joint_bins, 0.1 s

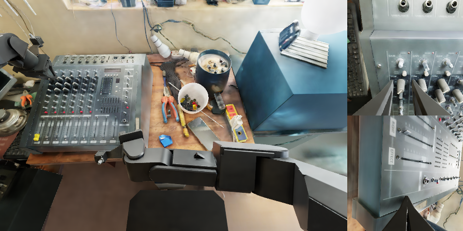R joints -29 1 86 -89 24 8 66, 429 173 114, 72 36 -59, 61 9 79, 0. L joints 61 -50 -73 45 81 -6 -61, 651 504 164, 21 -2 -98, 1 -100 3, 28. Torso joints 20. Base. Camera 220 24 611, 50 0 -87, 0 -100 0

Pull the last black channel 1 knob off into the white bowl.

128 128 128 128 128 128 128 0 128 128 128 128 128 128 128 75 128 128 128 128
